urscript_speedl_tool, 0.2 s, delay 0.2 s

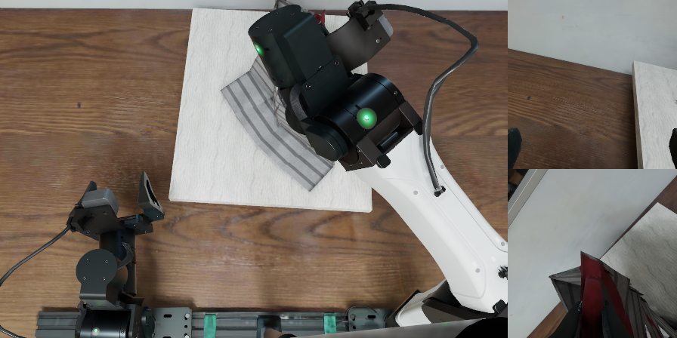R 86 495 365, 12 49 87, 64 63 -44, 12. L -232 714 218, -12 10 99, 98 -17 13, 92. Camera 904, 1 95 33, 100 -1 0

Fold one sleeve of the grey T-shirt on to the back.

speedl(in_tool([0.007, 0.008, -0.012, -0.10, 0.16, 0.10]), a=5) # right
rq_move(255) # right
speedl(in_tool([0.000, 0.000, 0.000, 0.00, 0.00, 0.00]), a=5) # left
rq_move(0) # left
